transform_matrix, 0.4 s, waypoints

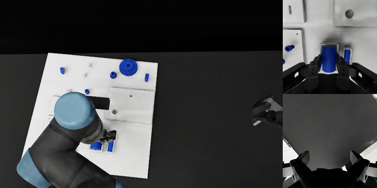R 337 -254 309, 1 -2 -100, -65 -76 1, 85. L 391 151 43, 0 0 -100, -11 -99 0, 30. Camera 224 19 848, 36 -1 -93, -2 -100 0
right matrix: 0.758 -0.652 0.013 0.337 -0.651 -0.758 -0.025 -0.254 0.026 0.011 -1.000 0.309; gripper: 0.085
left matrix: 0.993 -0.114 0.000 0.391 -0.114 -0.993 0.003 0.151 -0.001 -0.003 -1.000 0.043; gripper: 0.030

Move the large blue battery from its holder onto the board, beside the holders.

left matrix: 0.993 -0.114 0.002 0.392 -0.114 -0.993 0.002 0.151 0.001 -0.003 -1.000 0.054; gripper: 0.000
